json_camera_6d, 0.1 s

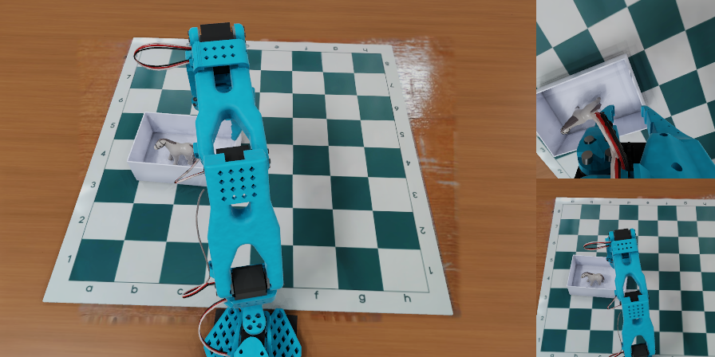R -62 -67 509, -3 50 87, 89 40 -20, 26. Camera 476, 2 -54 -84
{"arm": {"position": [-0.062, -0.067, 0.509], "rotation": [0.452, -0.766, 0.457, 0.892, 0.403, -0.205], "gripper": 0.026}}

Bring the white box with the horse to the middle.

{"arm": {"position": [-0.057, -0.064, 0.511], "rotation": [0.412, -0.781, 0.469, 0.911, 0.369, -0.187], "gripper": 0.025}}
